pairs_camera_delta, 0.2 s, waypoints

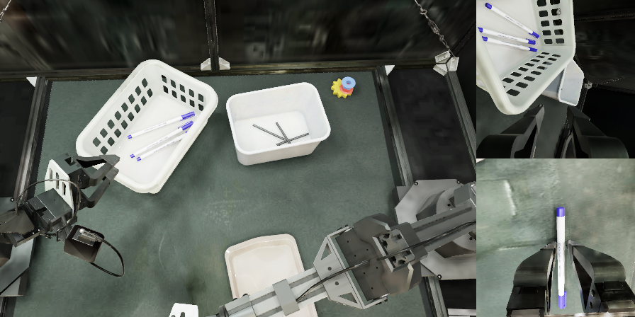R -96 361 697, 7 46 88, -11 88 -46, 10. L -215 14 644, 63 -35 70, 37 -65 -66, 24. Camera 796, 1 -40 -92

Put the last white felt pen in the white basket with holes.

R: position x=+1 y=-2 z=-3 rotation rx=-0.1 ry=-0.1 rz=+0.0 grip=-10 | L: position x=+0 y=+0 z=+0 rotation rx=+0.3 ry=-0.4 rz=-0.4 grip=+1
